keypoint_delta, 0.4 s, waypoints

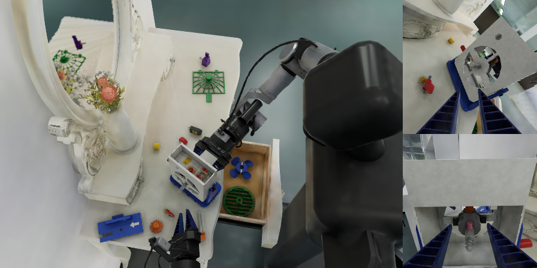R -14 1013 436, -64 -3 -77, -77 -4 64, 61. L -56 1034 293, -10 14 99, 67 -73 17, 31. Camera 1124, 0 87 49, 100 0 0

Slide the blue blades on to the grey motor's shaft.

R513501515502500497496499503 L500500500503497501497503499
